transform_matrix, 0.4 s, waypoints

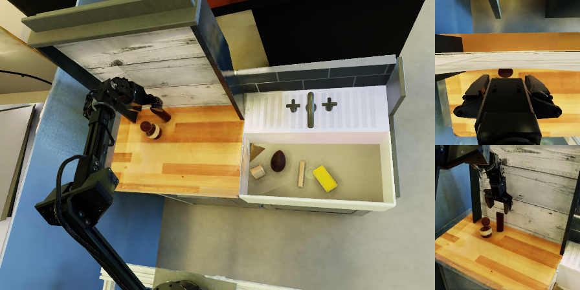R 434 174 197, 21 2 -98, 3 -100 -1, 56. Camera 161 -243 792, 27 33 -91, 14 -94 -30
matrix: 0.976 0.035 0.213 0.434 0.031 -0.999 0.019 0.174 0.213 -0.012 -0.977 0.197; gripper: 0.056

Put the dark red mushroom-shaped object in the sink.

matrix: 0.976 0.048 0.212 0.434 0.046 -0.999 0.015 0.176 0.212 -0.004 -0.977 0.189
